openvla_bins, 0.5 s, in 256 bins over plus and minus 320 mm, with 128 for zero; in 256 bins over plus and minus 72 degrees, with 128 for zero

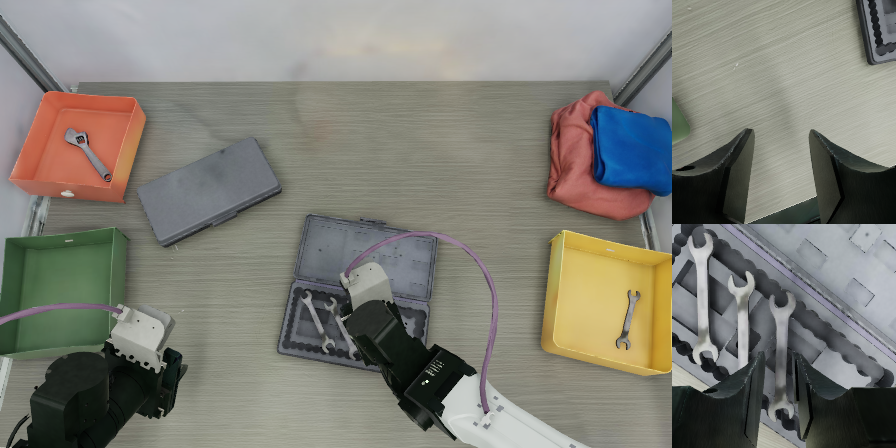R 49 164 807, -30 -28 91, 89 -42 17, 21. L -241 194 708, 28 -38 88, 92 35 -14, 45. Camera 863, 0 -37 -93

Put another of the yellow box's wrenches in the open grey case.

128 128 128 128 128 128 13 128 128 128 128 128 128 122
